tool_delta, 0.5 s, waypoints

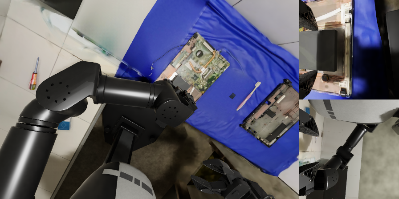R 152 342 -316, -87 -6 49, 49 -8 87, 59. L 143 671 -113, 11 98 13, -77 0 64, 85. Camera 709, 0 97 -25, 100 0 0

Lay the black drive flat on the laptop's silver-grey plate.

R500500500500500500501 L505501520500500500459
